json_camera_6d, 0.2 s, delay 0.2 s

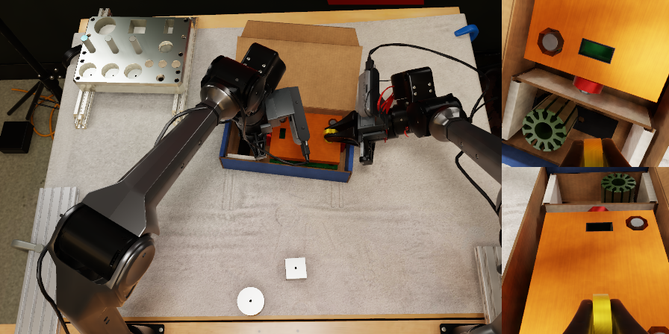R 160 -65 856, -83 12 55, 11 -92 37, 9. L 10 -73 829, 11 17 98, 21 96 -19, 9. Camera 853, -7 -37 -93
{"right": {"position": [0.160, -0.065, 0.856], "rotation": [-0.549, -0.364, -0.752, 0.106, -0.923, 0.369], "gripper": 0.009}, "left": {"position": [0.010, -0.073, 0.829], "rotation": [0.973, -0.222, -0.068, 0.206, 0.960, -0.189], "gripper": 0.009}}

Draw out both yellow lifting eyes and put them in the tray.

{"right": {"position": [0.160, -0.067, 0.855], "rotation": [-0.553, -0.367, -0.748, 0.111, -0.922, 0.371], "gripper": 0.000}, "left": {"position": [-0.003, -0.060, 0.836], "rotation": [0.996, 0.024, -0.083, -0.050, 0.940, -0.336], "gripper": 0.000}}
